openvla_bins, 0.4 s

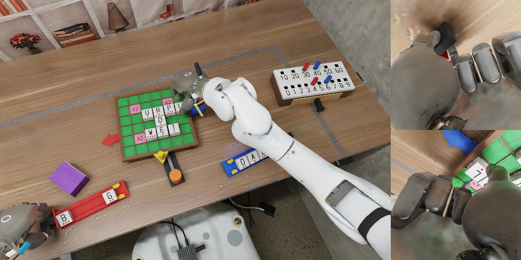R -44 -81 834, -1 43 90, 24 87 -42, 40, tips -65 -138 232, -61 -188 232, -30 -138 133, -6 -138 135, 8 -150 123. L -395 255 722, 0 44 90, -48 -79 39, 15, tips -60 153 217, -62 179 220, -35 150 122, -17 156 123, 5 158 114. Camera 783, 0 -44 -90

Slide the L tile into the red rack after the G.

128 131 137 128 128 129 60 130 125 127 129 131 127 128 128 128 128 128 128 128 128 128 128 128 128 128 128 128 28 128 128 128 128 128 128 128 128 128 128 128 128 128 128 128
